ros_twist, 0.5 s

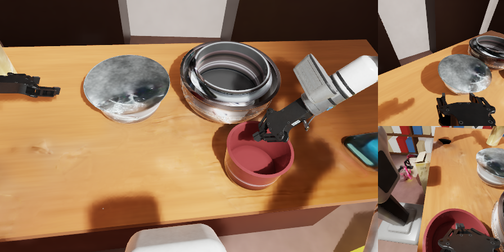R 380 -204 171, -4 60 -80, 99 10 3, 4. L 497 312 226, 65 -41 -64, -53 -85 0, 62. Camera 17 18 686, 61 -8 -79, -5 -100 6

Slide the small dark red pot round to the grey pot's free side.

right_twist: {linear: {x: -0.006, y: 0.025, z: -0.133}, angular: {x: 0.02, y: 0.07, z: 0.03}}
right_gripper: {position: 0.003}
left_twist: {linear: {x: 0.000, y: 0.000, z: 0.000}, angular: {x: 0.00, y: 0.00, z: 0.00}}
left_gripper: {position: 0.062}
